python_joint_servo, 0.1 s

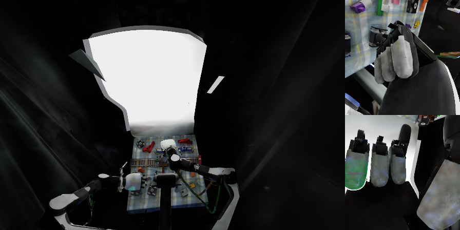R joints -11 -86 69 -77 -46 34, 501 38 117, 0 77 -64, -100 0 0, 54, tips 52 117 67, 60 40 74, 27 85 -6, 44 78 -15, 57 75 -29. L joints 48 -39 56 72 -57 49, 340 202 78, -8 -4 -100, -1 -100 4, 80, tips 33 -126 74, 38 -21 84, 19 -77 4, 34 -75 -9, 48 -74 -22. Camera -47 -45 1183, 64 0 -77, -3 -100 -3
right.servo_j([-0.192, -1.498, 1.197, -1.348, -0.803, 0.594])
right.gripper.move(0.054)
right.move_thumb(0.052, 0.117, 0.067)
right.move_index(0.060, 0.040, 0.074)
right.move_middle(0.027, 0.085, -0.006)
right.move_ring(0.044, 0.078, -0.015)
right.move_little(0.057, 0.075, -0.029)
left.servo_j([0.845, -0.680, 0.970, 1.253, -0.990, 0.847])
left.gripper.move(0.080)
left.move_thumb(0.033, -0.126, 0.074)
left.move_index(0.038, -0.021, 0.084)
left.move_middle(0.019, -0.077, 0.004)
left.move_ring(0.034, -0.075, -0.009)
left.move_little(0.048, -0.074, -0.022)

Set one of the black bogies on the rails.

right.gripper.move(0.060)
right.move_index(0.060, 0.040, 0.073)
left.servo_j([0.865, -0.731, 1.037, 1.347, -1.069, 0.825])
left.gripper.move(0.077)
left.move_index(0.038, -0.020, 0.084)
